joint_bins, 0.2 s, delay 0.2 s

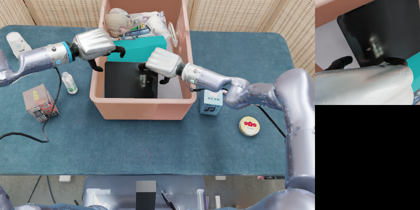R joints 67 -89 7 -53 -106 48 12, 493 -14 153, 11 28 -95, 37 88 31, 68, tips -1 86 130, -10 142 143, -21 77 98, -34 85 78, -49 82 69. L joints -61 -65 -3 -72 107 52 -17, 482 127 234, 13 -28 -95, 49 -82 31, 69, tips -11 80 133, 0 139 143, 12 81 93, 28 85 80, 45 83 72. Camera 2 7 845, 47 -5 -88, 1 -100 6

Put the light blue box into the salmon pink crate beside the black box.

124 147 138 99 146 113 110 170 128 128 128 128 128 128 128 128 128 128 128 128 128 128 128 139 137 126 111 117 127 136 191 128 128 128 128 128 128 128 128 128 128 128 128 128 128 128
